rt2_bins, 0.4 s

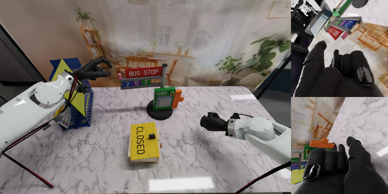R 481 -356 118, 59 -26 -76, -29 -95 10, 27, tips 17 -120 197, 19 -157 196, -3 -121 122, 12 -123 89, 27 -118 103. L 568 150 366, 7 -100 -7, 100 7 -3, 41, tips -20 111 219, -23 159 202, -22 118 121, -8 119 114, 8 117 107. Camera 90 -12 704, 68 0 -73, 0 -100 0

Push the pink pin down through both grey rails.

0 128 128 128 128 128 128 173 128 128 128 128 128 128 128 128 128 128 128 128 128 128 128 120 131 136 129 129 128 123 126 126 129 127 130 129 128 128 128 128 128 128 128 128 128
